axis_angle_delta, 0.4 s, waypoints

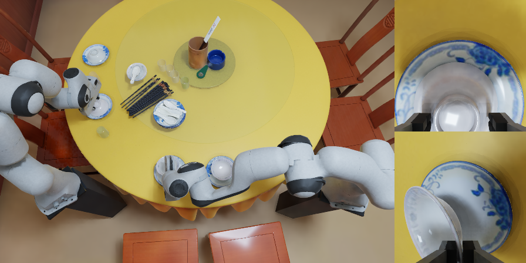R 43 151 84, 37 27 -89, -92 -5 -40, 5. L 448 578 58, 2 0 -100, 98 -19 2, 55. Camera -225 -5 1264, 39 2 -92, 1 -100 -1

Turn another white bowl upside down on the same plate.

right position: 0.0 -0.3 1.0; rotation: -0.31 0.93 0.22 0.3; gripper: 0.0
left rotation: 0.22 0.88 -0.42 0.1; gripper: 5.6
